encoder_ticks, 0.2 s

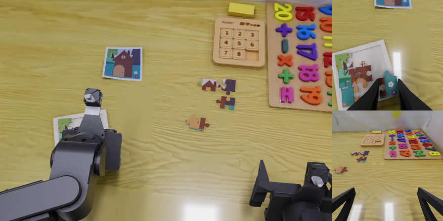R joints 13 12 7 -114 -10 -11 31, 387 -223 78, 93 1 -36, 0 -100 -3, 99. L joints 34 -28 -71 105 40 67 -56, 435 125 34, 58 -1 -81, -1 -100 0, 29. Camera 108 -27 760, 49 4 -87, 8 -100 0
2197,2182,2124,747,1936,1922,2397,99,2438,1734,1241,3238,2501,2816,1410,29

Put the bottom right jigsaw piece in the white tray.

2197,2182,2124,747,1936,1922,2397,100,2430,1726,1248,3235,2505,2808,1423,24
